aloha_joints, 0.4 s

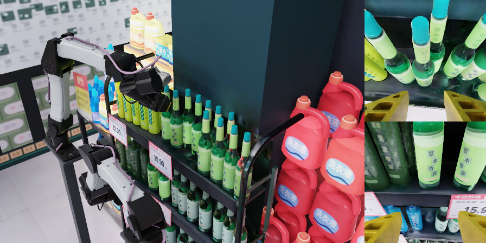R joints 86 176 103 8 68 63, 184 149 -209, 94 10 -34, 10 -99 0, 56. L joints -64 102 94 -61 -46 -63, 279 11 219, 75 10 -65, 14 -99 1, 34. Camera -324 -866 796, 53 67 -52, 78 -62 -1
[-1.115, 1.780, 1.635, -1.065, -0.804, -1.104, 0.36, 1.501, 3.075, 1.800, 0.146, 1.188, 1.103, 0.59]

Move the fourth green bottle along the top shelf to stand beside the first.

[-1.183, 1.772, 1.699, -1.233, -0.865, -1.243, 0.37, 1.504, 3.070, 1.808, 0.118, 1.235, 1.108, 0.59]
